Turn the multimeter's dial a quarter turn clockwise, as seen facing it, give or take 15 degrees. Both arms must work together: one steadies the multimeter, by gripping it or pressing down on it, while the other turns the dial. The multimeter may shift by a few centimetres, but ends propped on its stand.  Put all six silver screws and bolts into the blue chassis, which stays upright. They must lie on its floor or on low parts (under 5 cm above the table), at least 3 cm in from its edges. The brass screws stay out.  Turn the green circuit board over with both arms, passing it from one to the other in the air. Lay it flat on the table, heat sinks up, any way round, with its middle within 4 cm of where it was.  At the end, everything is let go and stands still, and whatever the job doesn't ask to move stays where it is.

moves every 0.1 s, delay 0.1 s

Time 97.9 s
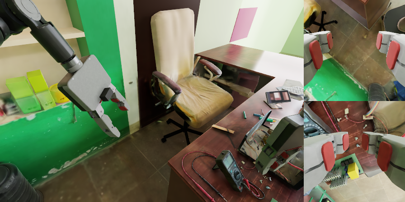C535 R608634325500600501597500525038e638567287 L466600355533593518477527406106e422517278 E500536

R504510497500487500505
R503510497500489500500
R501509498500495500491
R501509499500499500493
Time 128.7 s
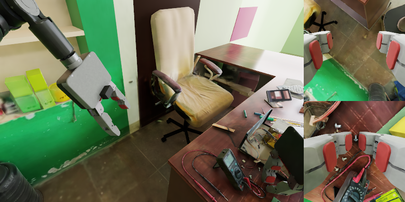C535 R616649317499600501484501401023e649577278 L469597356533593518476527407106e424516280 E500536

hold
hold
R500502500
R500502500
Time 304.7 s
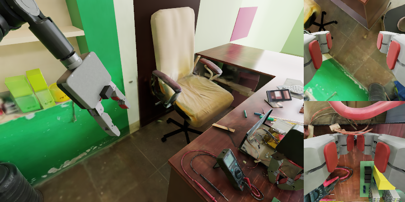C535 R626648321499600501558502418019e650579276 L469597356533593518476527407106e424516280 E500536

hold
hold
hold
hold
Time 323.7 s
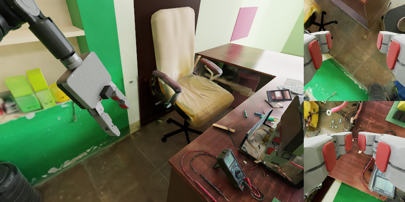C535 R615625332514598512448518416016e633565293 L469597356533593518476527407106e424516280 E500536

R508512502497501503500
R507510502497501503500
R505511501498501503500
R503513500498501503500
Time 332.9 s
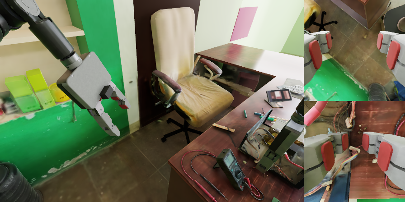C535 R619644336500600500419500442039e637574289 L469597356533593518476527407106e424516280 E500536

R500502500
R500502500
R500502500500500500505
hold
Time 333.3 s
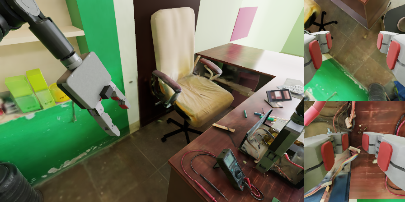C535 R619645336500600500419500442038e637574289 L469597356533593518476527407106e424516280 E500536

R500502500
R500502500
R500502500500500500505
R500502500500500500506
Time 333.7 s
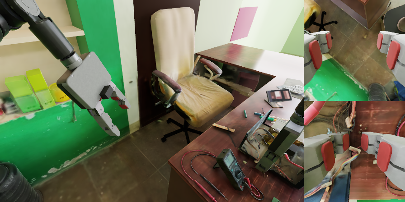C535 R619645336500600500419500442036e637574288 L469597356533593518476527407106e424516280 E500536

hold
R500502500
R500502500
hold
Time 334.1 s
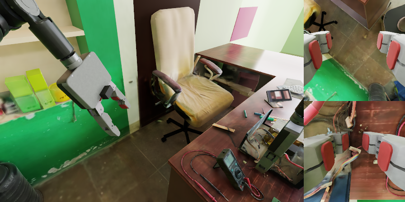C535 R619646336500600501419501442037e637574288 L469597356533593518476527407106e424516280 E500536

R500500500
hold
R500499500
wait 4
R501500500
R502500501
R502500502
R502500502
R501500502
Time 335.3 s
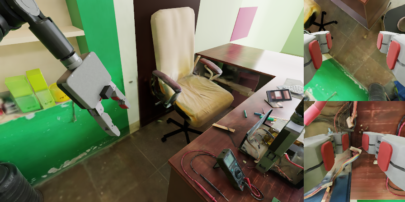C535 R620645336500600500419500442037e637574288 L469597356533593518476527407106e424516280 E500536

R501500502
hold
R502500501500500500505
R502500502500500500505
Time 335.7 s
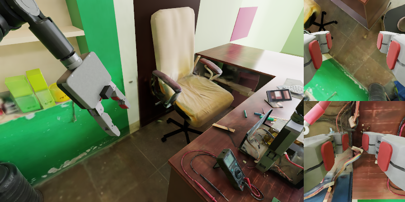C535 R620645337500600500419500442038e637574289 L469597356533593518476527407106e424516280 E500536

R502500502
R502500502
hold
R501500501
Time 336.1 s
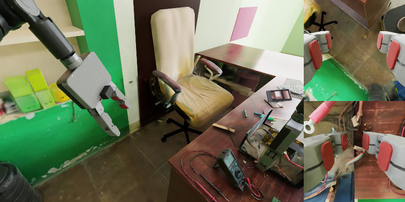C535 R621645338500600501418500442040e637573289 L469597356533593518476527407106e424516280 E500536

R502500502
R502500502
R502500502
R501500502
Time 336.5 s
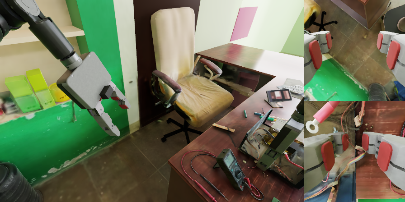C535 R622645338500600501418500442037e637572289 L469597356533593518476527407106e424516280 E500536

R501500501500500500507
R502500501500500500506
R502501502
R502500502
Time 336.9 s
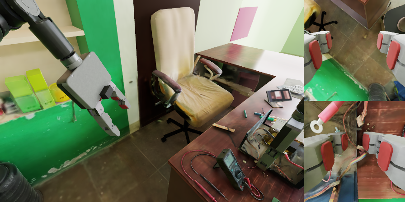C535 R623645339500600501418500442040e637572289 L469597356533593518476527407106e424516280 E500536

R501500502
R501500502500500500505
R502500502
R502500502
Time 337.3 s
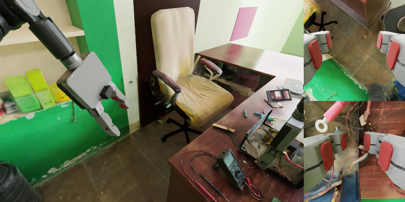C535 R623645340500600501418500442043e637571289 L469597356533593518476527407106e424516280 E500536

hold
R501500501500500500505
R501501500
R500501500
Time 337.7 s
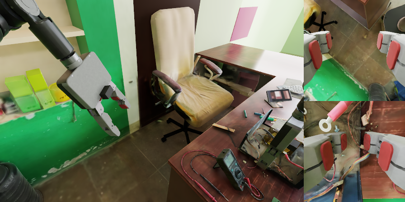C535 R624645340500600501418500443044e637571289 L469597356533593518476527407106e424516280 E500536

hold
R500497500
R500494500
R498487499
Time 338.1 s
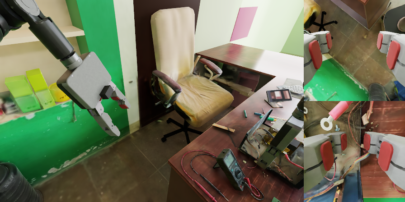C535 R624644341500600501418501443045e637570290 L469597356533593518476527407106e424516280 E500536

R496480498
R489466492
R482455486500500500505
R476455482501499500540
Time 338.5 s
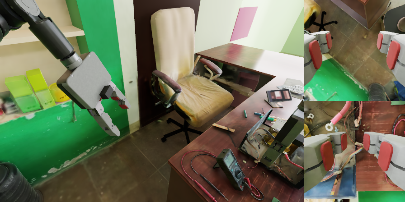C535 R621633337501600500418500443044e635565291 L469597356533593518476527407106e424516280 E500536

R473458476501499500540
R485478486500500500539
R495495499501499500524
R500500500500500500507
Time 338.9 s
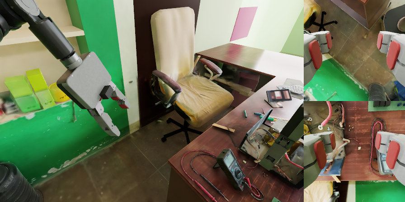C535 R613619330500600501418501442102e632559294 L469597356533593518476527407106e424516280 E500536

hold
hold
hold
hold
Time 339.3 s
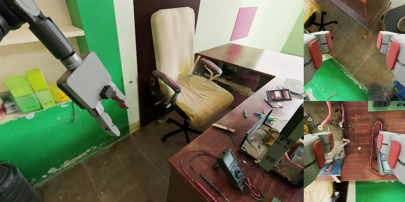C535 R613619330500600500418501442106e632559294 L469597356533593518476527407106e424516280 E500536

hold
hold
hold
hold
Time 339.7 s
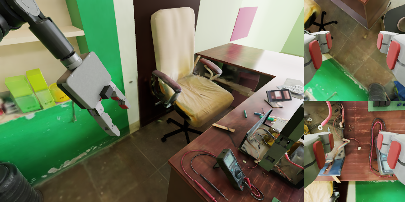C535 R613619330500600500418501442106e632559294 L469597356533593518476527407106e424516280 E500536

hold
hold
hold
hold
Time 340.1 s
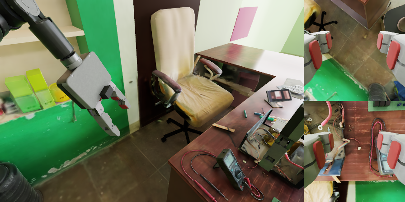C535 R613619330500600500418501442106e632559294 L469597356533593518476527407106e424516280 E500536

hold
hold
hold
hold
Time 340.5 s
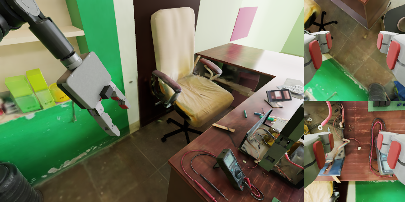C535 R613619330500600500418501442106e632559294 L469597356533593518476527407106e424516280 E500536

done
